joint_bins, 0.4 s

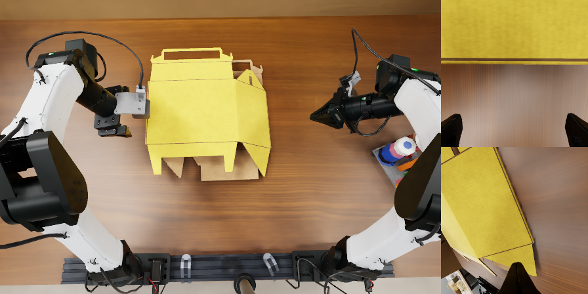R joints -15 110 78 -60 -44 9, 358 -218 113, 14 69 -71, -38 -63 -68, 0. L joints 10 114 88 -67 14 97, 363 262 91, -1 -26 -97, -100 -2 1, 77. Camera 61 29 791, 31 -1 -95, -2 -100 0

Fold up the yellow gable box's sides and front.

137 148 138 129 124 100 0 128 128 128 128 128 128 207
